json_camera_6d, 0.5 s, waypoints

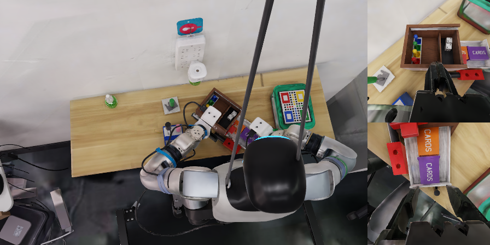R 273 62 1195, -25 5 97, 67 -71 21, 52. L 103 -7 1180, 46 -36 81, 78 61 -17, 0. Camera 1220, 0 -27 -96
{"right": {"position": [0.273, 0.062, 1.195], "rotation": [-0.698, -0.700, -0.148, 0.669, -0.712, 0.213], "gripper": 0.052}, "left": {"position": [0.103, -0.007, 1.180], "rotation": [0.431, -0.710, -0.557, 0.776, 0.607, -0.173], "gripper": 0.000}}

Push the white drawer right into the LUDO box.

{"right": {"position": [0.299, 0.074, 1.191], "rotation": [-0.611, -0.733, -0.300, 0.710, -0.674, 0.202], "gripper": 0.052}, "left": {"position": [0.101, 0.000, 1.184], "rotation": [0.441, -0.723, -0.531, 0.776, 0.605, -0.180], "gripper": 0.000}}
